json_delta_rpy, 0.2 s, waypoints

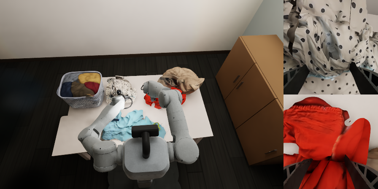R 586 -128 70, 30 -21 -93, 92 -20 34, 62. L 588 163 78, 67 -2 -74, 10 -99 11, 70. Camera -197 24 1309, 54 -3 -84, -5 -100 0

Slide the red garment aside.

{"right": {"position": {"x": -3.5, "y": -8.2, "z": -3.0}, "rotation": {"roll": -0.3, "pitch": 0.9, "yaw": -0.5}, "grip": 0.75}, "left": {"position": {"x": 3.1, "y": -1.8, "z": 0.3}, "rotation": {"roll": 0.0, "pitch": -0.1, "yaw": -0.2}, "grip": 0.85}}
